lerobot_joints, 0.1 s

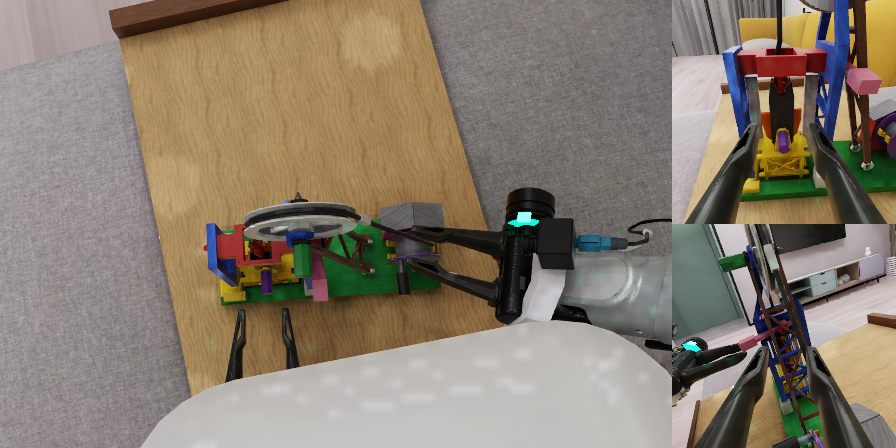R joints -64 -48 117 5 66 13 -59, 250 -76 160, 41 91 11, 89 -37 -25, 25. L joints 14 13 -33 -6 -5 23 -21, 218 73 120, 98 -17 0, -17 -98 0, 33. Camera 163 17 781, 19 -4 -98, -20 -98 0
{"right_j1.pos": -64.2, "right_j2.pos": -47.5, "right_j3.pos": 117.5, "right_j4.pos": 4.9, "right_j5.pos": 66.4, "right_j6.pos": 13.0, "right_j7.pos": -59.4, "right_grip.pos": 65, "left_j1.pos": 14.5, "left_j2.pos": 12.8, "left_j3.pos": -32.7, "left_j4.pos": -6.5, "left_j5.pos": -5.4, "left_j6.pos": 23.5, "left_j7.pos": -21.4, "left_grip.pos": 89}

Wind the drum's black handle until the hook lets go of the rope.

{"right_j1.pos": -61.7, "right_j2.pos": -50.1, "right_j3.pos": 117.3, "right_j4.pos": -3.5, "right_j5.pos": 73.4, "right_j6.pos": 6.6, "right_j7.pos": -55.7, "right_grip.pos": 68, "left_j1.pos": 15.0, "left_j2.pos": 12.1, "left_j3.pos": -31.9, "left_j4.pos": -6.4, "left_j5.pos": -4.9, "left_j6.pos": 22.7, "left_j7.pos": -21.3, "left_grip.pos": 91}
